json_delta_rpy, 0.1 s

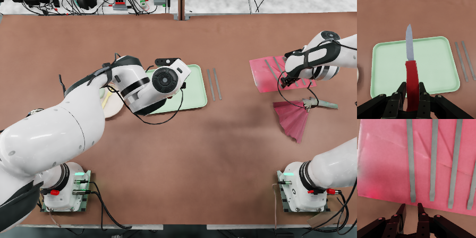R 469 -543 46, 0 0 -100, 34 -94 0, 25. L 361 56 223, 46 1 -89, 1 -100 0, 27. Camera -97 12 1028, 36 1 -93, 0 -100 -1

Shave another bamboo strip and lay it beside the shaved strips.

{"right": {"position": {"x": 1.8, "y": 0.8, "z": -2.3}}, "left": {"grip": 0.00}}
